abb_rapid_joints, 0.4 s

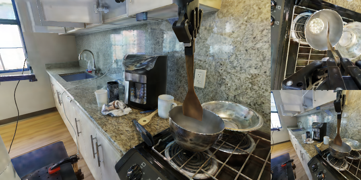R joints -17 -19 -10 -125 11 122 46, 488 -205 410, 34 8 -94, 92 20 35, 8. Camera 138 -416 427, 58 75 -32, 78 -62 -1
MoveAbsJ [-16.7,-18.7,-10.0,-124.6,10.6,122.4,45.5], vmax, fine, tool0;
g_MoveTo 8.0;

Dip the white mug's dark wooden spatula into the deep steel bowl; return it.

MoveAbsJ [-14.7,-17.7,-4.2,-115.4,8.4,115.0,56.6], vmax, fine, tool0;
g_MoveTo 0.1;
